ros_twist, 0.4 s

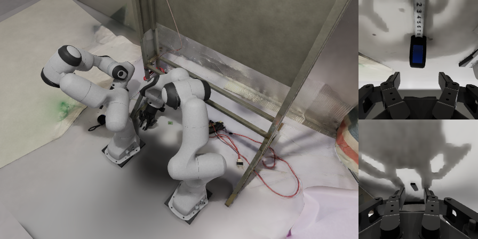R 142 257 21, -70 1 -71, -1 -100 0, 32. L 49 492 93, -82 0 -57, 0 -100 1, 64. Camera -428 -495 1383, 45 36 -82, 63 -78 0

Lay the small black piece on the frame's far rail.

right_twist: {linear: {x: 0.001, y: -0.002, z: 0.008}, angular: {x: 0.00, y: -0.01, z: 0.00}}
right_gripper: {position: 0.000}
left_twist: {linear: {x: 0.000, y: 0.000, z: 0.000}, angular: {x: 0.00, y: 0.00, z: 0.00}}
left_gripper: {position: 0.064}
